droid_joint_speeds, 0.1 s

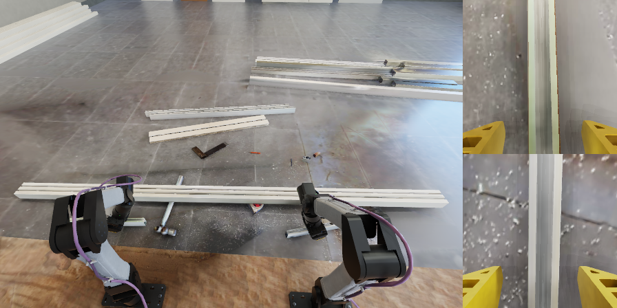R joints 5 91 46 -40 21 80, 264 -346 16, 11 -36 -93, -97 -25 -2, 52. L joints 17 98 48 -31 -32 -72, 253 483 13, -4 55 -83, 100 5 -1, 51. Camera -123 -26 845, 69 4 -73, 5 -100 0

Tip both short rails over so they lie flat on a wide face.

[0.00, 0.01, 0.01, 0.01, 0.00, -0.01, 0.90, 0.00, 0.00, 0.00, 0.00, 0.00, 0.00, 0.91]
